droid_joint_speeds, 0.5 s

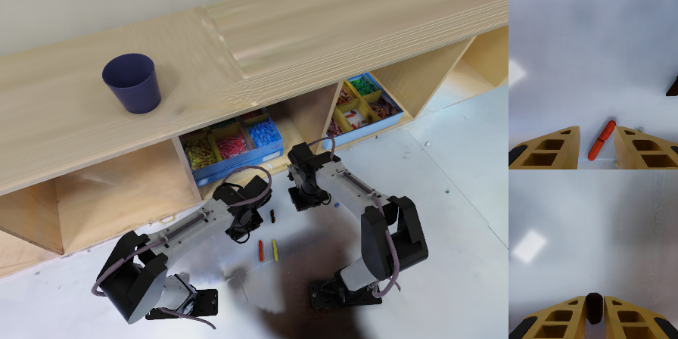R joints 19 90 60 -59 1 5, 252 -143 72, 2 0 -100, 24 -97 0, 10. L joints -46 82 54 -54 -2 -73, 188 45 82, 13 -7 -99, 46 -88 12, 22. Camera -99 31 913, 50 -3 -86, -6 -100 0

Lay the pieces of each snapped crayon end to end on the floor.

[0.42, 0.12, 0.06, 0.00, -0.02, 0.54, 1.00, 0.47, -0.13, -0.13, 0.05, -0.03, 0.05, 0.76]
